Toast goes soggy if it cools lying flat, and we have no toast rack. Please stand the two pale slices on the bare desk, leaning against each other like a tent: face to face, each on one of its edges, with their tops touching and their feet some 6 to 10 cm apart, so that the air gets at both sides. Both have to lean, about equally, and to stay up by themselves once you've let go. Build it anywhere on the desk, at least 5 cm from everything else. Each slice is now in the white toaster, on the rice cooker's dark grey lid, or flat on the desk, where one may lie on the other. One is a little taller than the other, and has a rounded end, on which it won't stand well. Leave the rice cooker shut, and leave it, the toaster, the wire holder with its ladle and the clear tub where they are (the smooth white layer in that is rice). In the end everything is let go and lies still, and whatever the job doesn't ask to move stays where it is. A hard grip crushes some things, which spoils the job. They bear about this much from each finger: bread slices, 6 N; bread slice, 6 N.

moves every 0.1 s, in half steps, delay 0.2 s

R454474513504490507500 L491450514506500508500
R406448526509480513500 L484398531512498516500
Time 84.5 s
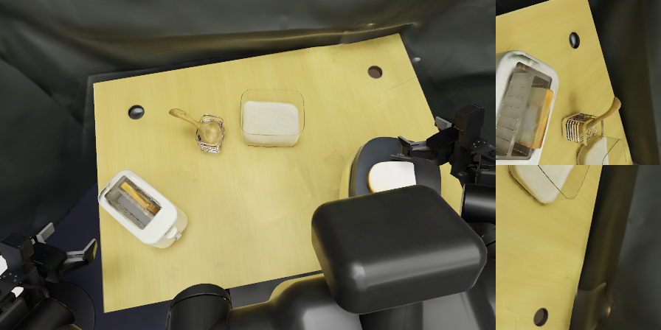C572 R606694339463557573589498546107e620690227 L400699274526559577595499468107e457681189

R381428535514474517500 L483368543516498522494
R381426533514474517500 L483370547519498520494e458484514
R382426524514474517500 L489372551521498519492e456484520
R378424515514474517500 L493374550519498518495
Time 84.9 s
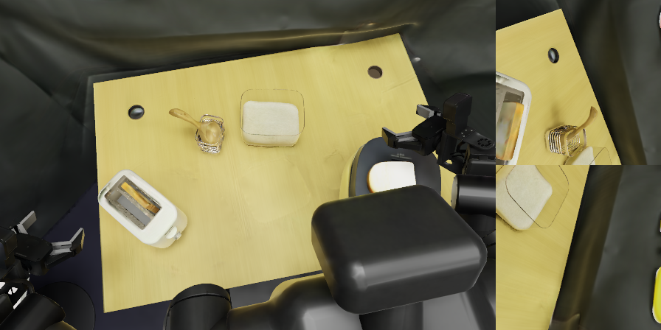C572 R586684344447548570581504559107e618692237 L397677281519553583595513470103e452679192

R379424507512472514500e484502574 L502374555523498515493
R380424503512472514500e482498578 L505372558525498514495
R384422496513472512500 L513374560526498512492
R382424489511472512500 L519374562526498510495
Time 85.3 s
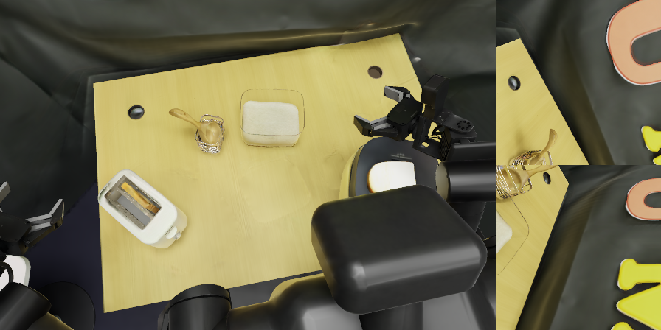C572 R562670346430537562568506573107e614693251 L397653291512542590593527475095e443677199

R384424477512470510500 L529378563526496504492
R384426469512468510500 L533378562528496498494
R387428459510468507500 L543380565530494492490
R389430453510468507500 L547382567529490488492
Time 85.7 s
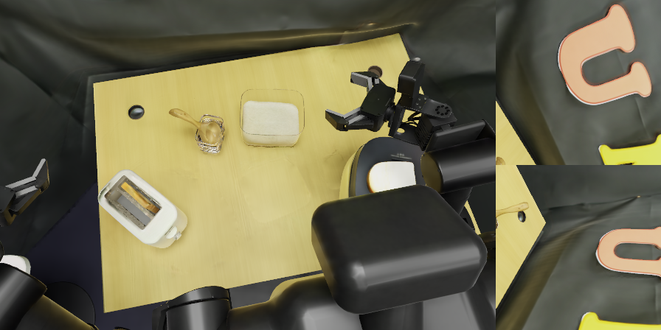C572 R536654341415526546549505587107e606691266 L402627305507524597594531486085e436674214

R392430444511466505496 L550404563525486480488
R394436436510466503500e463470566 L549422559523484473492
R400444423511464499500e468468563 L546462549514480467488
R408450418511464497500 L542492542514480467492
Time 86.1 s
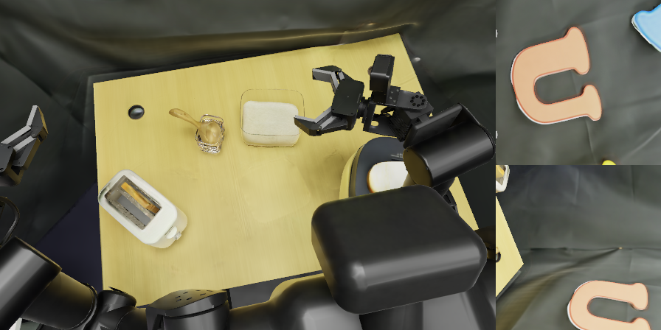C572 R517643330407522528529502596104e598687277 L408613316498510599598519500073e433673229

R444470445507478498500 L528498525503486476495
R448478438507476496500 L514536510491476468492e469480463
R434482415508468494500 L510570503480464456493e475488453
R426486387512460489500 L521616492472456448490e492508424
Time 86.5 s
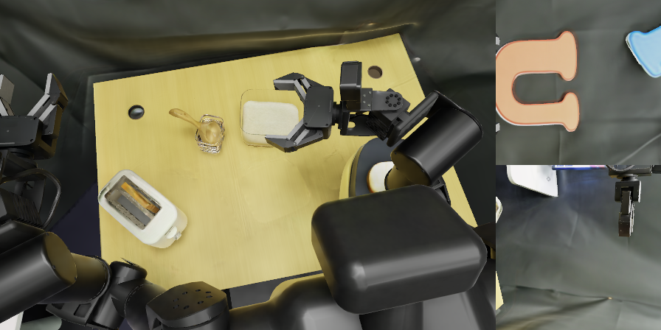C572 R504636318403523512511496599103e592682286 L414613323490506599599504510064e435674238

R434498380511460485500e488448561 L525656478462450438493e502518396
R451520380511462478500e503438572 L529696461451446435492e513524376
R463536380513460472500e497432570 L531730447441444434495e521526370
R483560384514460467495 L534750431433448438493e526524368
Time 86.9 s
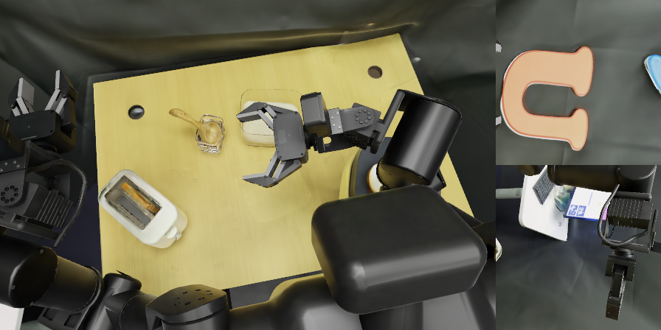C572 R490637294406531487483491598103e588674295 L417622325476513596596489525053e435674229

R499576395515464465495 L537752421431454445495e528516373
R525596418515472459495 L542724419436464462494e524504386
R543606436515476457500e521432548 L542668431451480477500
R560610468516482455500 L536630438460486486494
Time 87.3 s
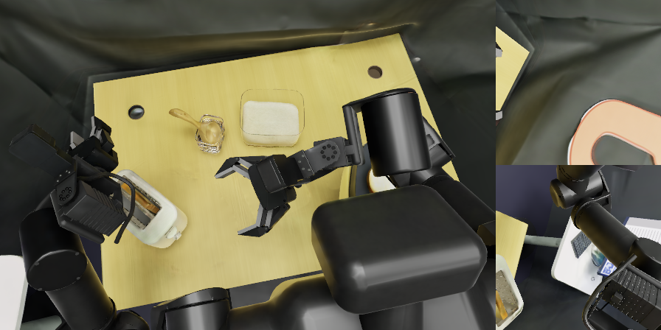C572 R490651271423555467455490589098e589662305 L422661313461555574577476559045e438677212

R572612482514486454500 L536622436462486486500e505480435
R583608502514492454500 L537620434464486489495e489460428
R591602515516496455500e539432531 L535622427461488492500
R597592532515502457500e544430528 L535622425461490492500
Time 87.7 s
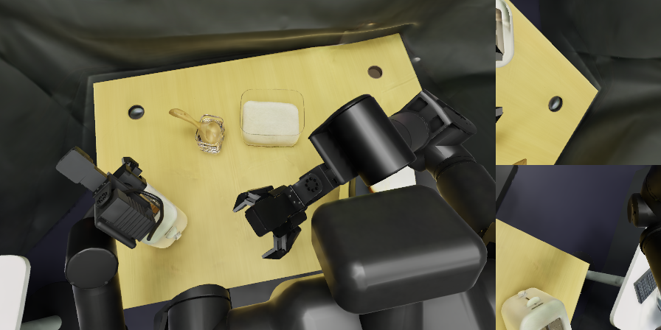C572 R504673266448579466444499583097e594650312 L428685301460575553568486572039e440674199

R602586542515504457500 L535620425462490493500e462436461
R606574551515508459500 L523574451476496495500e463444478
R609566554515510459500e540436514 L513530479490502499500
R610556563514514460500e543430511 L501504496
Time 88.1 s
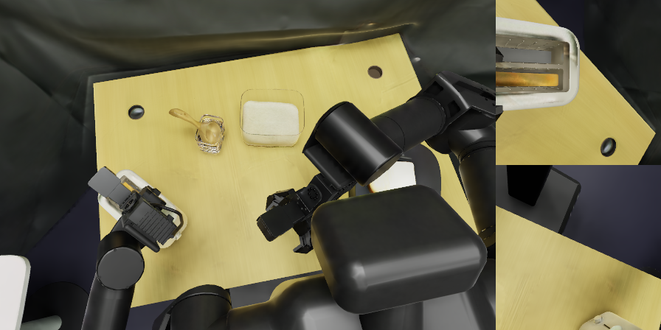C572 R527692274477594477448508585097e602637317 L434705289461586532562500578038e435664190

R613548568516516461500 Le477470501
R617536569516518463495 Le470460503
R619530568516520463495 L501504496
R621520570516524463500e539420497
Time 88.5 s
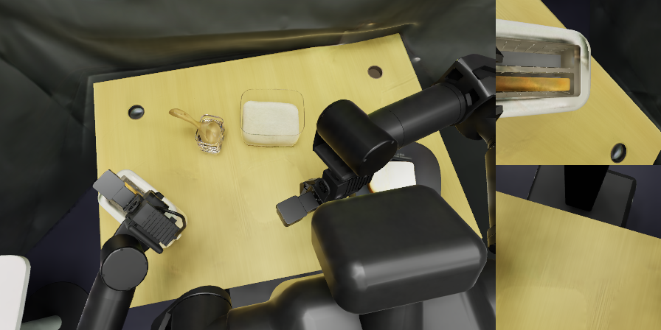C572 R547700284498599487458511590096e609627318 L434705289460586532562500578038e431660190

R621512568516526463500e535416494 Le475466505
R625500572519530466500 Le468456509
R626496568518532468500
R627494562518536468500e531422480
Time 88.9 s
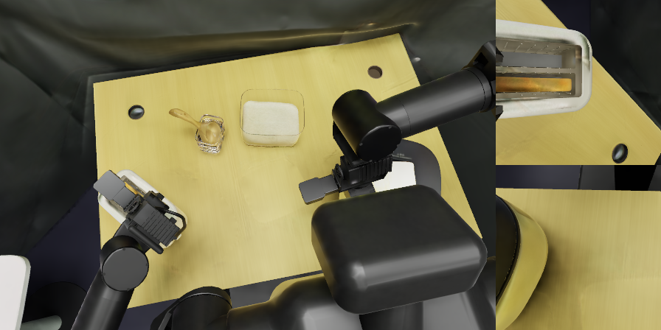C572 R574703299524597497480508598092e617611316 L434706288461586531563500578038e428656190

R627494556518540468500e522418477 Le476466509
R581492537515524479500 Le476466509
R529494515506508494500
hold
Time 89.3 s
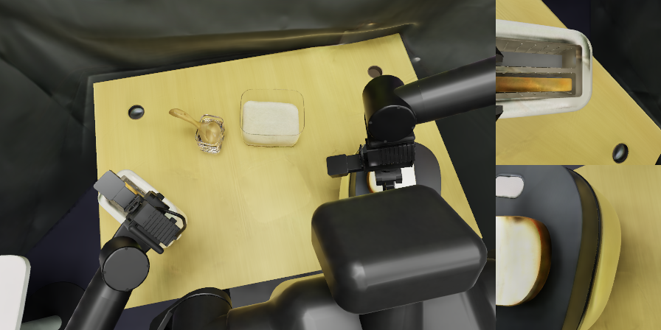C572 R593702307539592500501500600092e621602314 L434705288460586531563500578038e426652191

hold
hold
hold
hold
